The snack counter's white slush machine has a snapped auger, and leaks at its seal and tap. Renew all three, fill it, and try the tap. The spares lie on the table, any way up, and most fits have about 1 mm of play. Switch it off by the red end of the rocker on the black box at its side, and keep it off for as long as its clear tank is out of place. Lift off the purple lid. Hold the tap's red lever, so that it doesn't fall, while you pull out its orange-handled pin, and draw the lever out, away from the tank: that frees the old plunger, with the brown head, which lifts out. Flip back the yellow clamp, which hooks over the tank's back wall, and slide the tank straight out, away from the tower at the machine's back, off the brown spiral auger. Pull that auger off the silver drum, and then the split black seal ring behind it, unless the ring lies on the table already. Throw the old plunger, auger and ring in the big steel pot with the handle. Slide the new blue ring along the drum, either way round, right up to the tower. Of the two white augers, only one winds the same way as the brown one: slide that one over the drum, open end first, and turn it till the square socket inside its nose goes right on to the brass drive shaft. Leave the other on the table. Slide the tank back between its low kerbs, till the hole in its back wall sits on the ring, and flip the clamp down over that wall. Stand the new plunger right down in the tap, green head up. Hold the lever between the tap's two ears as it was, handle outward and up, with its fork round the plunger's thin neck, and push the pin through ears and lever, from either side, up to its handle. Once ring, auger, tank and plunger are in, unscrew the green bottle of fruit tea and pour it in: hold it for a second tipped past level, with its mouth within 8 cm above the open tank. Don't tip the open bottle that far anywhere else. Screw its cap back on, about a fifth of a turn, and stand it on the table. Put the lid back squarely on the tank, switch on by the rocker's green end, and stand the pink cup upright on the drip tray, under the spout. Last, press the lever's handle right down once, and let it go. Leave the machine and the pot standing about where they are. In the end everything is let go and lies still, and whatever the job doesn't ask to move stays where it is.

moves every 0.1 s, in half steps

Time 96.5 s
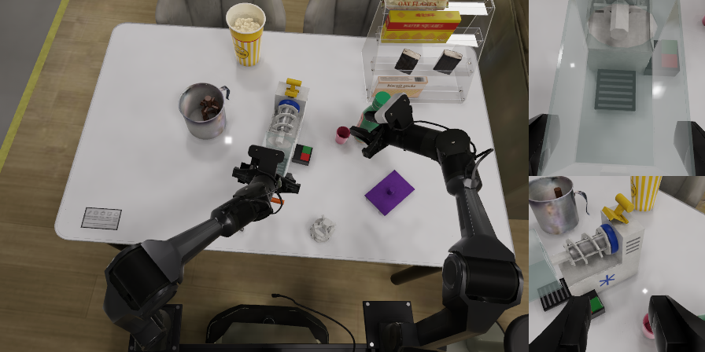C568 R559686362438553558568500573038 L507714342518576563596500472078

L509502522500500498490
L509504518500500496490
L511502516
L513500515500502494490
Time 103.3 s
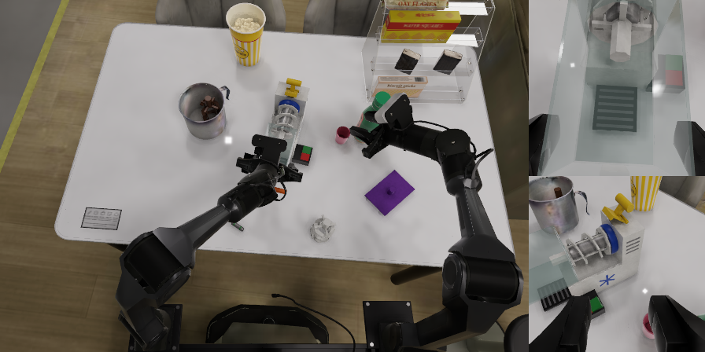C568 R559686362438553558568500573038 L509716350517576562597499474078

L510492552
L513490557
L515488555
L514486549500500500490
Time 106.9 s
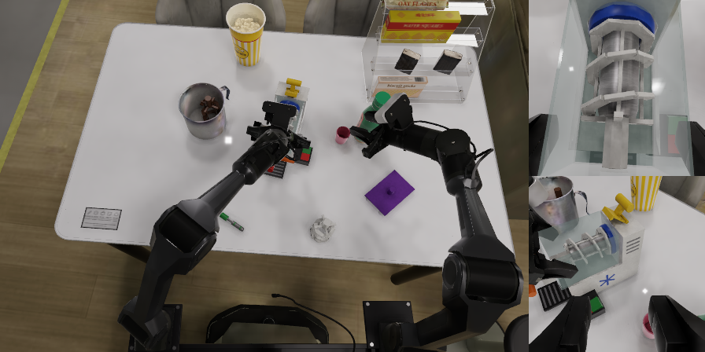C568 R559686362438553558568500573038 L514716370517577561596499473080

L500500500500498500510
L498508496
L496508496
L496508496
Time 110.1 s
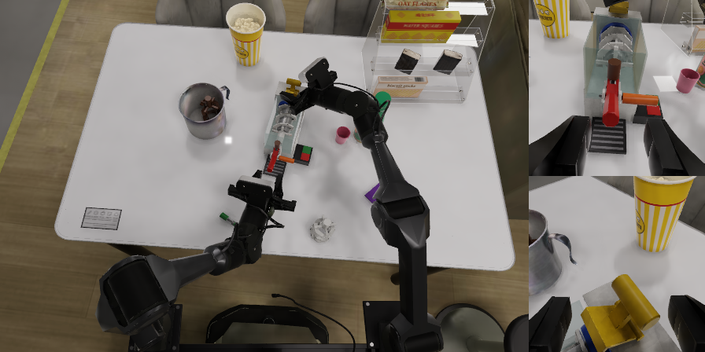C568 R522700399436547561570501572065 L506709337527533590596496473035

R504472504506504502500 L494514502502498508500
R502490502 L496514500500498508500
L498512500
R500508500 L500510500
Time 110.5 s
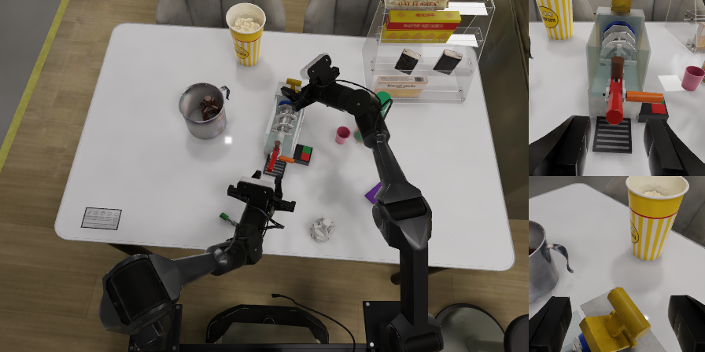C568 R522697400437545563571500571065 L506710337525534591596499473035

R498506500 L500506500
R498504500
hold
hold
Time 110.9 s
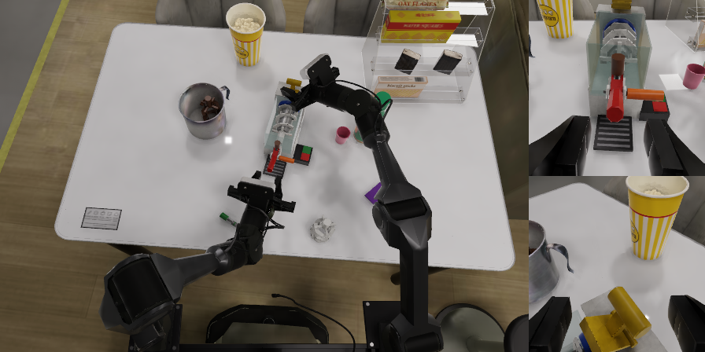C568 R522697400437545563571500571065 L505711337525534591596500473035

R498516500
R498530500
R500528500
R500516500
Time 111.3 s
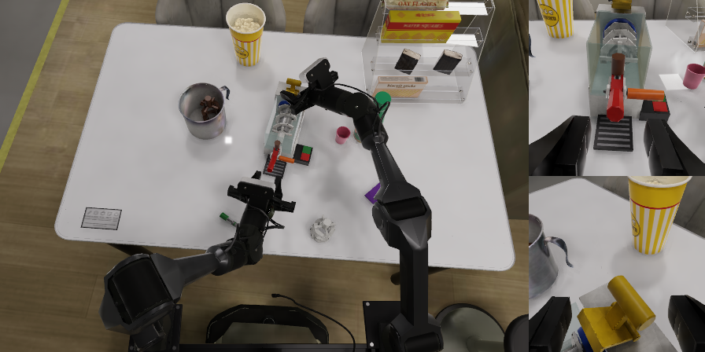C568 R522701400437546563571501570065 L505711337525534591596500473035

R496504490
R489500482502502500500
R489498482
R489496482
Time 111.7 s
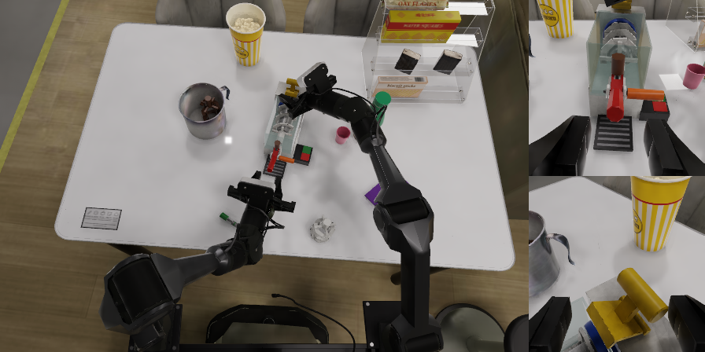C568 R521702398438546564572501569065 L505711337525534591596500473035

R491498482
R493500484500496498500
R489502482
R487504479498494500500
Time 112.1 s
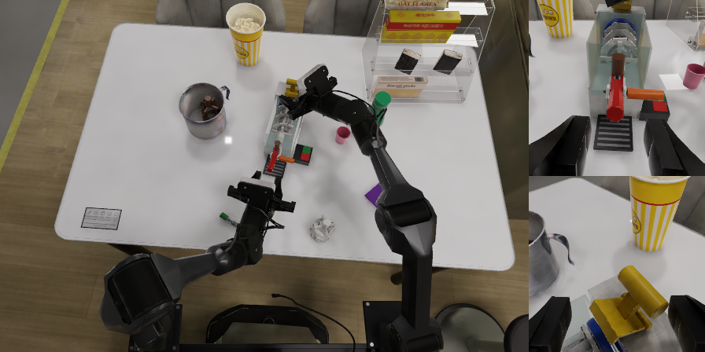C568 R521702397439545565573500568066 L505711337525534591596500473035

R485506475498494500500
R483506473498492500500
R481506477498492500500
R481506481498492498500
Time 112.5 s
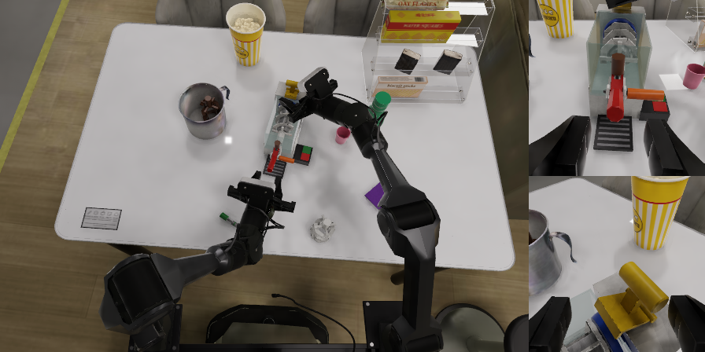C568 R521702395439545565573500568066 L505711337525534591596500473035

R483504485498492498500
R483504485498492498500
R481504485498492498500
R483506485498492498500
R483504485498492500500
R483504487498492500500
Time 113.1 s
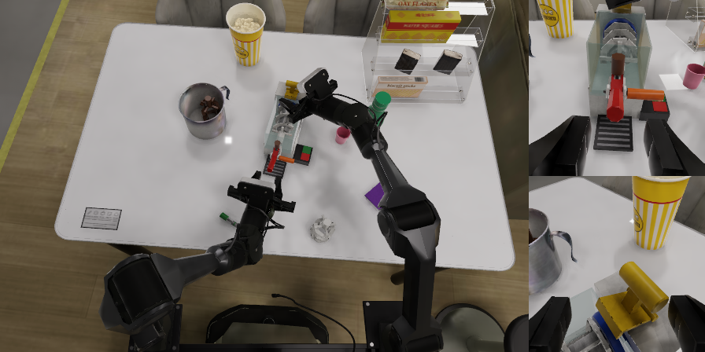C568 R521702395439545565573499568066 L505711337525534591596500473035

R485504489498494500500
R488502491
R488502491
R488502493
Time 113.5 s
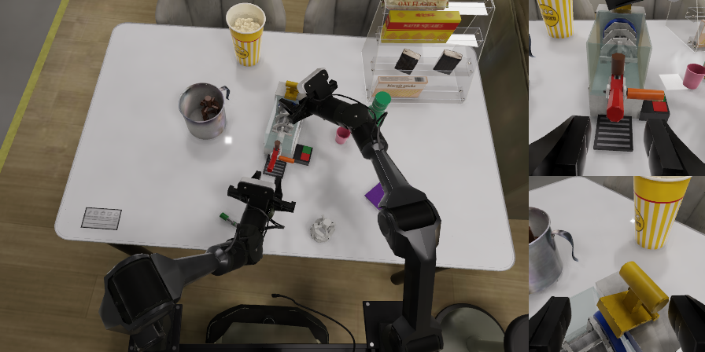C568 R521702394439545565573499569066 L505711337525534591596500473035

R490502494
R490502494
R490502494
R492502496
R494500498
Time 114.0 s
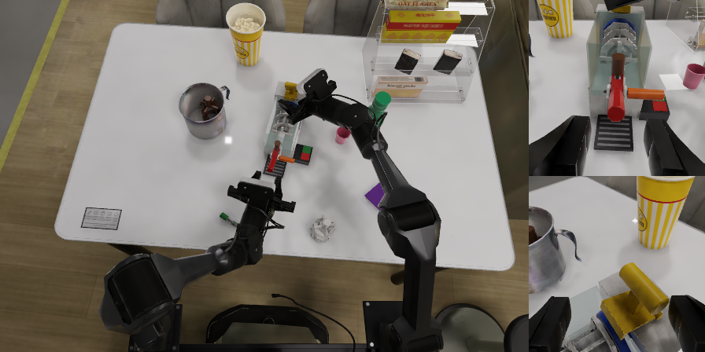C568 R521702394438545564572500570066 L505711337525534591596500473035

R496502498
hold
hold
hold
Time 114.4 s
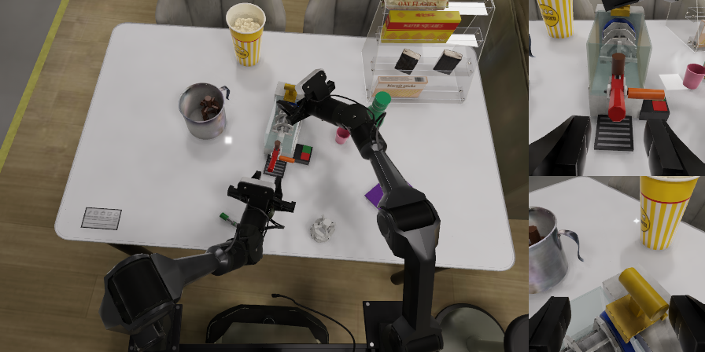C568 R520702393438545564571500570066 L505711337525534591596500473035

hold
R506500504
R506500504
R520488503 L505506518
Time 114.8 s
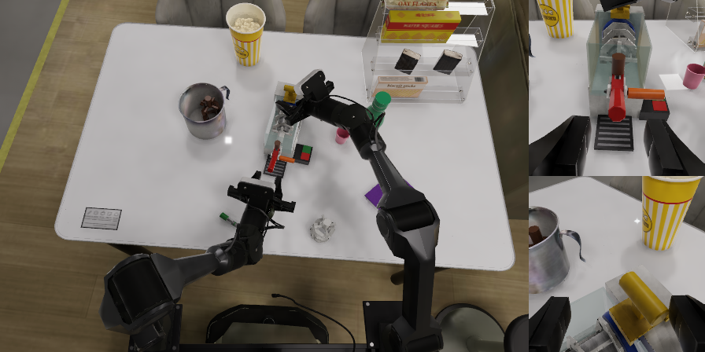C568 R519702393437545563571500570066 L505711337525534591596500473035

R534478502498500500500 L510514536498500498500
R545464484 L512516547
R558450465496498500500 L514514549
R559458429494490496500 L512510541500502500500
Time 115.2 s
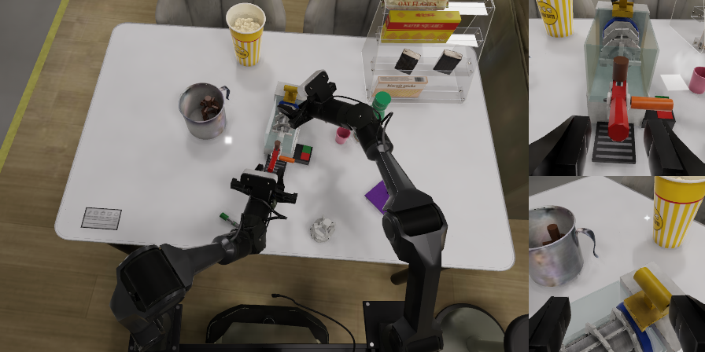C568 R520699388434547559568502574067 L507713343524534591597499475035

R560476407494482492500 L510508536502500500500
R560506407493478488500 L505504522
R554528413493476488500 L505498512
R545538434494480490500 L502494506
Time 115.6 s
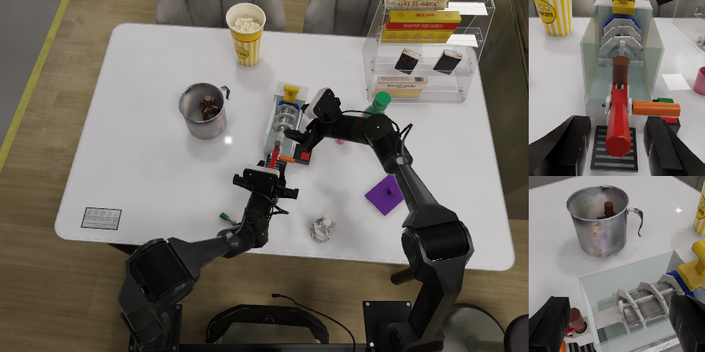C568 R522696367426553542551503586067 L508715346524535591597500475035

R540540450492484492500 L502490506
R536544454492482492500 L500492504
R536548448490480490500 L500490504
R533562444491476486480 L500492504
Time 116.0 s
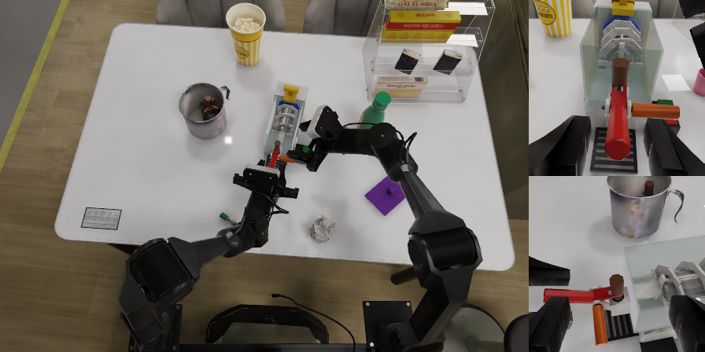C568 R522699357423556531539503592067 L508715347524534591597500475035

R531570442493474482480 L500494502
R531572471497480484473 L502496500
R526568497501488486482
R525552513500498490491
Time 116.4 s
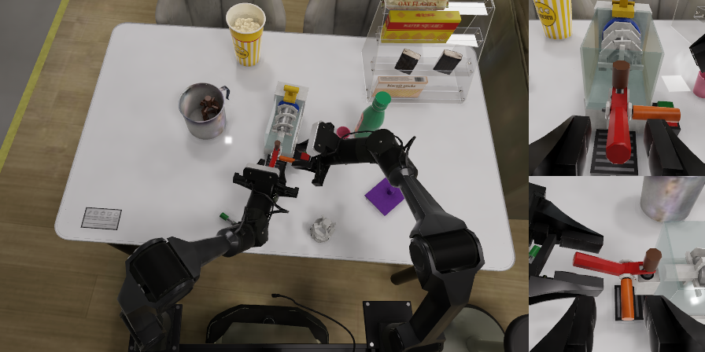C568 R523705349424562520524499597031 L508715347524534591597500475035

R527546515496504494500
R527540517492506496500
R529536517492508498500
R527536517492508498500
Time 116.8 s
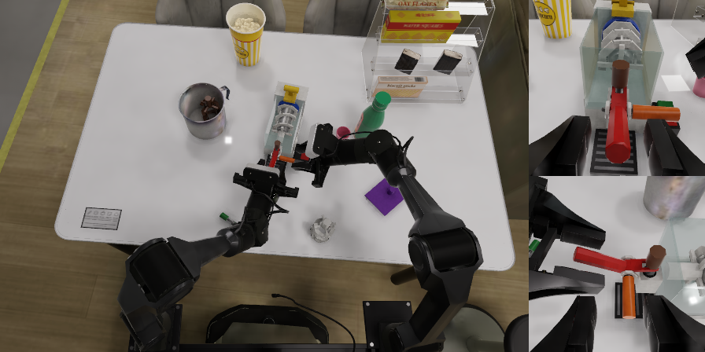C568 R522707349424563519522497598031 L508715347524534591597500475035

R527534517492508498500
R523528515494508498500
R521518511496506498500
R512508507
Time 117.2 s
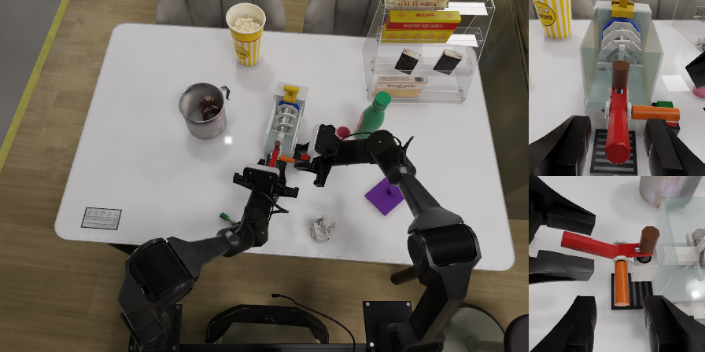C568 R525711350425564519524499597031 L508715347524534591597499475035

R506502502
hold
hold
hold
R488512507500502500500 L500500500500500500471
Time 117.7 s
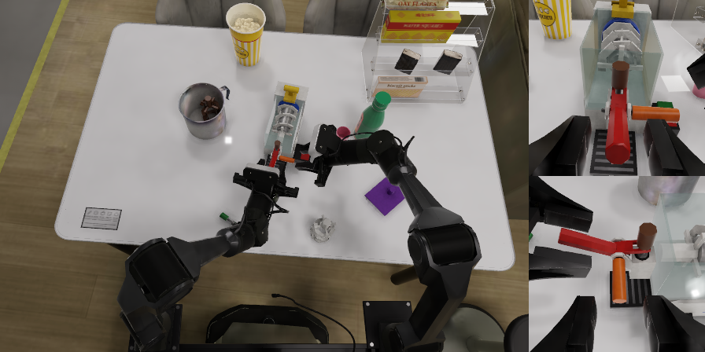C568 R525711351426564519525500597031 L508715347524534591597499475029

R477524515502504498500 L500500500500500500471
R467532518 L500500500500500500484
R459530516 L498500500500500500494
R456520508500498502500 L498500500500500500494
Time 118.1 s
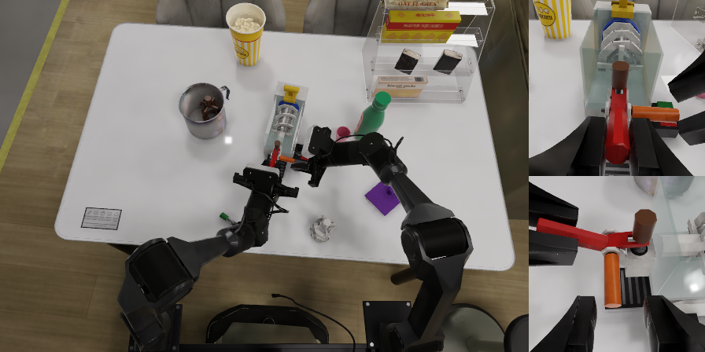C568 R522718353428566520527500596031 L508715347524534591597499475013

R460510504500498504500 L500500500500500500494
R472500501
R482494503
R488490503
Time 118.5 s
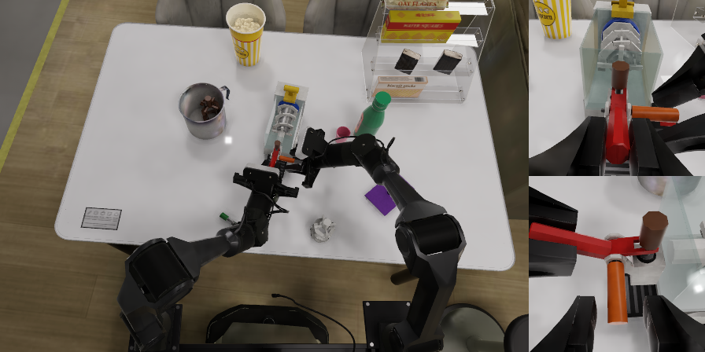C568 R520720353427566519527501596031 L508715347524534591597499475013

R490488502
R490488502
R490488502
R490490502
R494492500
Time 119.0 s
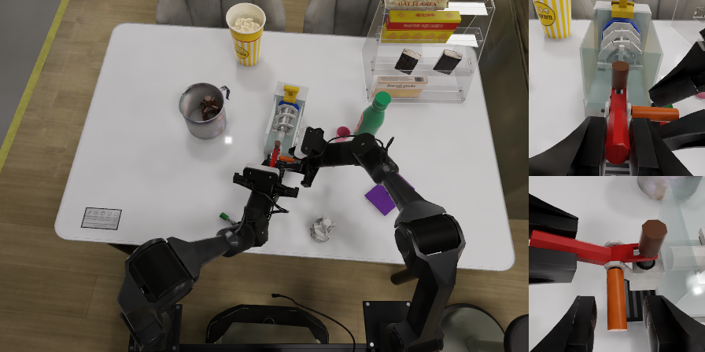C568 R519719353427565520526501596031 L508715347524534591597499475013

R496496500
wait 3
R498496498
R494494498
R494494498
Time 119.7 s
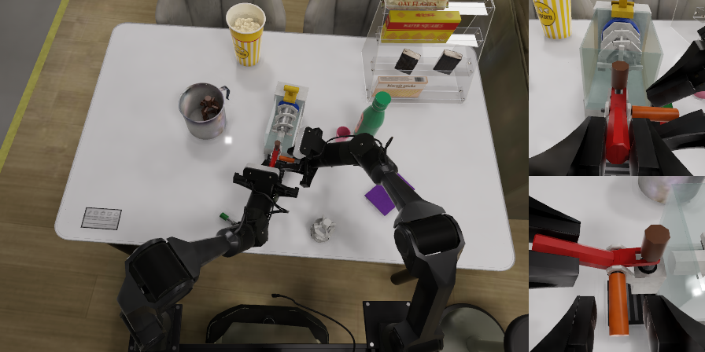C568 R518719353426565520526500597031 L508715347524534591597499475013

R498496498
R500496500
hold
R502498500500500500469
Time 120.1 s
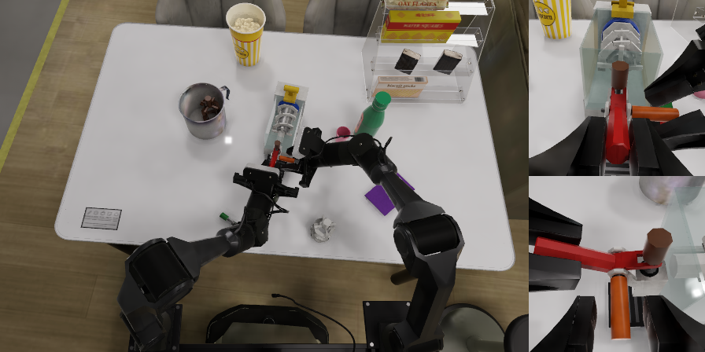C568 R517719353426565520526500597024 L508715347524534591597499475013

R502498500500500500469
R500498500500500500483
R500498500500500500489
R500498500500500500489
R502498500500500500489
R516498493498498500490
R531500485496496502490
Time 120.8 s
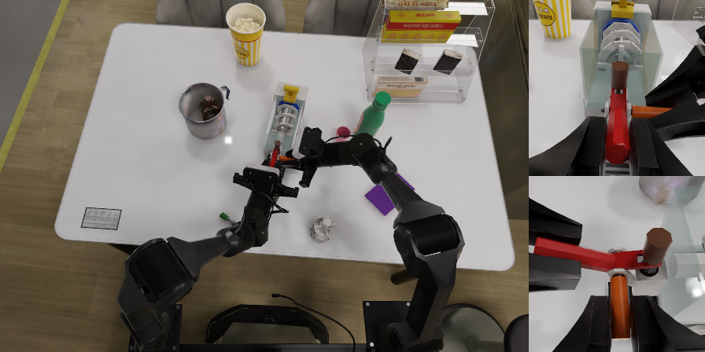C568 R518719353426565519526500597011 L508715347524534591597499475013

R541502478496496502490
R551502476
R559498473
R567494471496496502490
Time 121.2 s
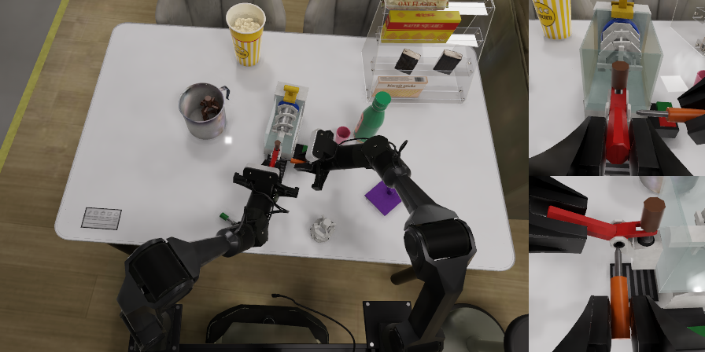C568 R526717350426565519526501597011 L508715347524534591597499475013

R571490477498498500490
R571488483500500500490
R547496486
R523506487
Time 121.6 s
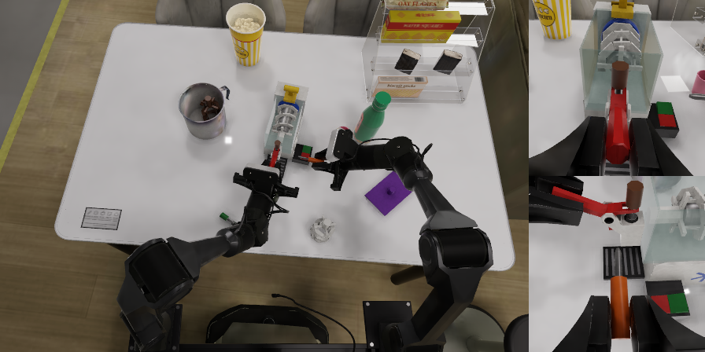C568 R536714349427564522527498596011 L508715347524534591597499475013

R507512486
R501514486494496500490
R501514488494496500490
R501514488494498500490
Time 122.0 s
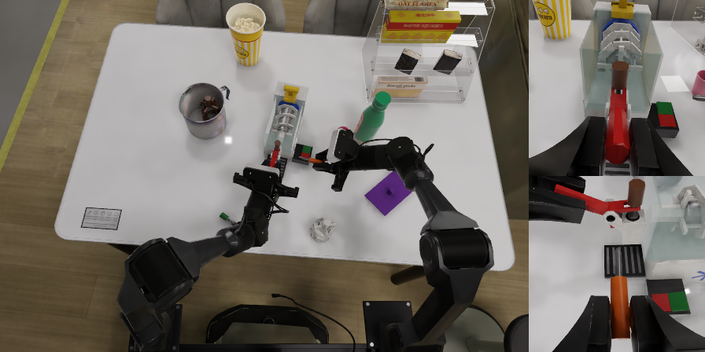C568 R536714349426564521527499596011 L508715347524534591597499475013

R502512490
R502510494
R500504498
hold
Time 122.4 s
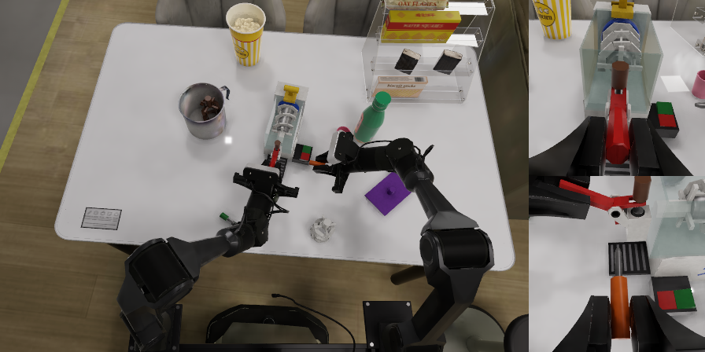C568 R537715348426565520526500597011 L508715347524534591597499475013

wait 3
L495498482
L490498464502500502490
L484500449
L481502443
L479502441
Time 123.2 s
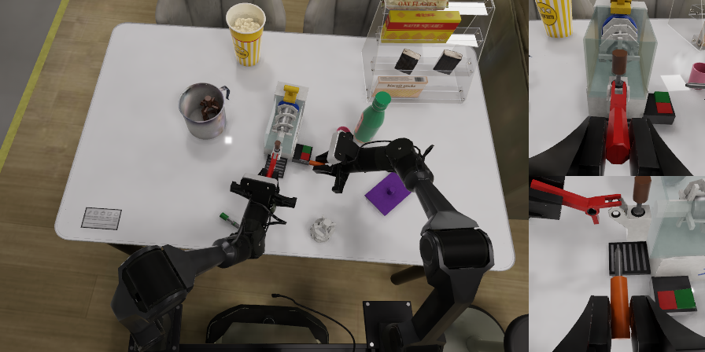C568 R537715348426565520526500597011 L506714340525533591596501474013

L477506439
L448510454
L418514470498496502490
L396518495492496500490
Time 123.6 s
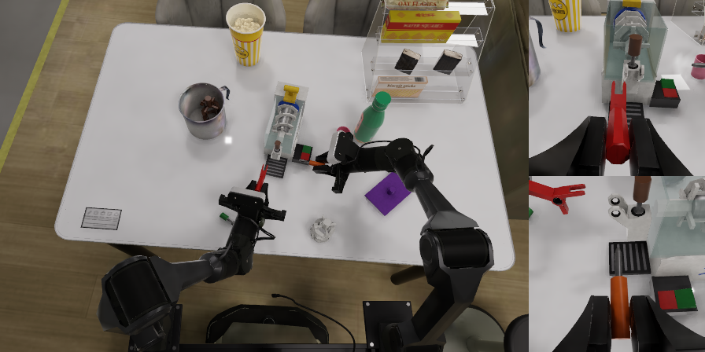C568 R537715348426565520526500597011 L498715333524533591597500475013

L385518513488498499490
L388502545478496491490
L395486567469496485490
L395486567457496490490
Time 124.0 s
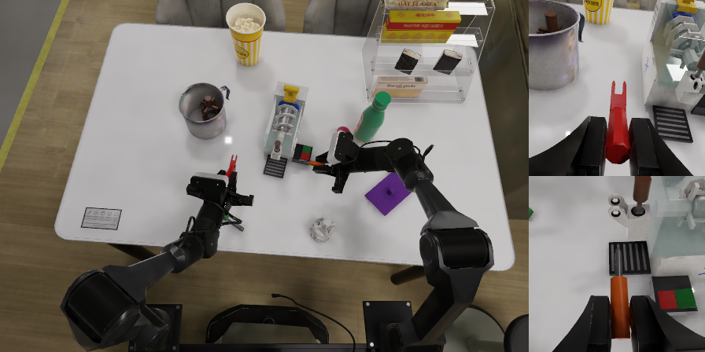C568 R537715348426565520526500597011 L478712341522541588597491480013

L391490559448496496490
L411534532432502507490
L434572511421508516490
L445600485415508524490
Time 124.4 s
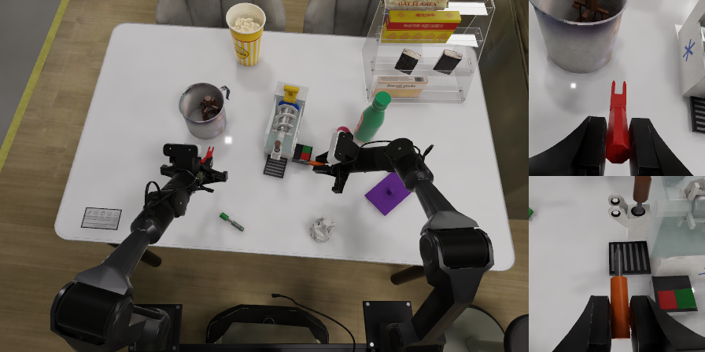C568 R537715348426565520526500597011 L464714348521568570598488483013

L442614467411506528490
L442608459423500528490
L446596458437496523490
L465576480465498514490
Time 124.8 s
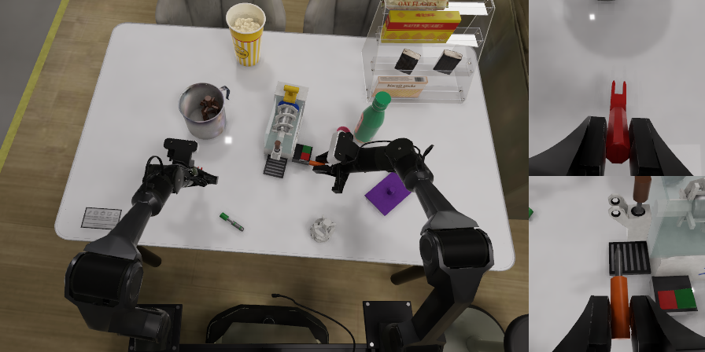C568 R537715348426565520526500597011 L456726344510589544598498482013

L480562497486500509490
L494542500494500502490
L500530494
L501526484490498498490
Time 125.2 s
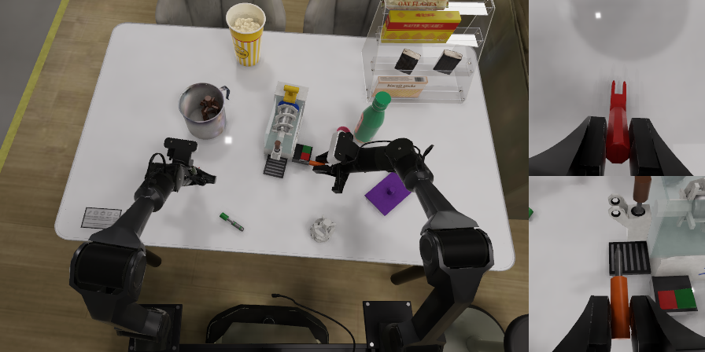C568 R537715348426565520526500597011 L453730346507590544598501481013

L501526480488496499490
L501526480488496499490
L501528478488496497490
L501522482488496497490
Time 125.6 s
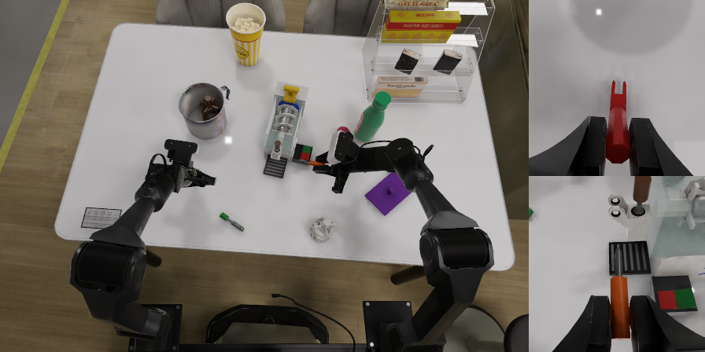C568 R537715348426565520526500597011 L453732345506591542598501482013

L501514486492498498490
L502506492
L502502494
L502502496
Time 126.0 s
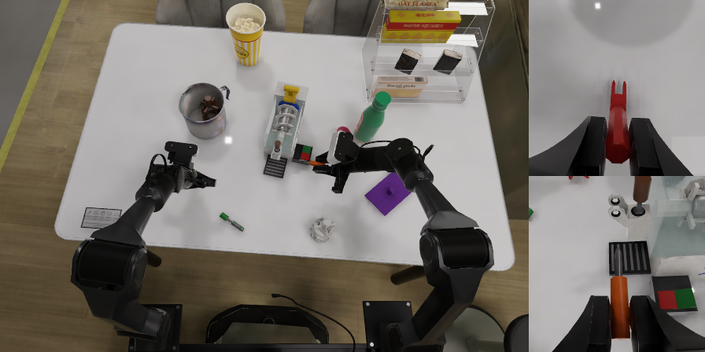C568 R537715348426565520526500597011 L453733344507591540598501482013

hold
hold
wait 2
L500500500500500500516
L500500500500500500516
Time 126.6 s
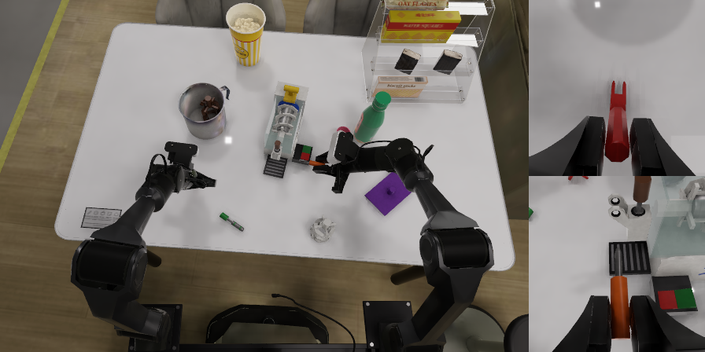C568 R537715348426565520526500597011 L453734344507592539598500482021

L500500500500500500512
hold
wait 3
L497476484498500500500
L495450468494500500500
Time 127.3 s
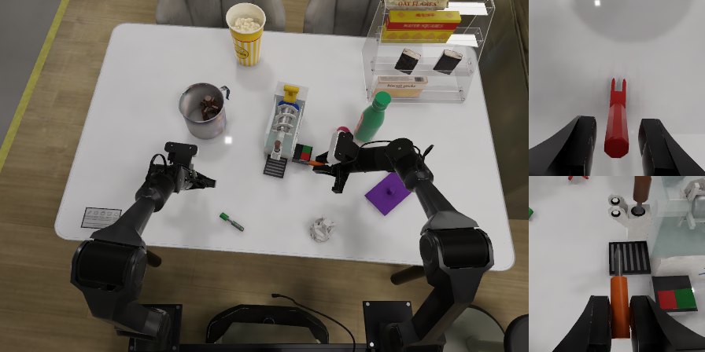C568 R537715348426565520526500597011 L453733343507592538598500482028

L523414479514506491500
L554388497533514482500
L595390528555518473500
L628402542569520471500
